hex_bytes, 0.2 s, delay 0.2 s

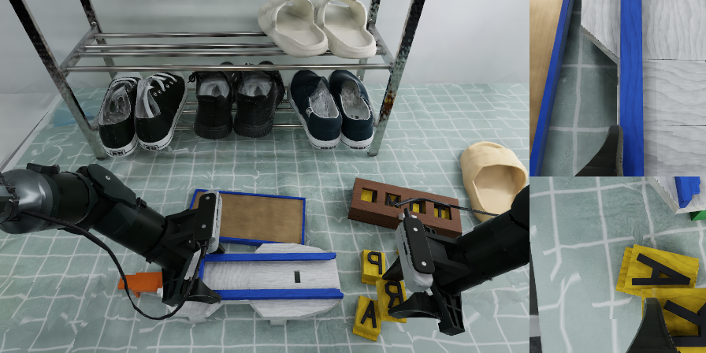R 187 459 204, -48 87 5, 11 1 99, 47. L -80 468 243, 55 83 0, 1 0 -100, 74. Camera 527, 0 72 69, 100 0 0

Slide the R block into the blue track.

82687680D8857F973AF4F800800800800800800785
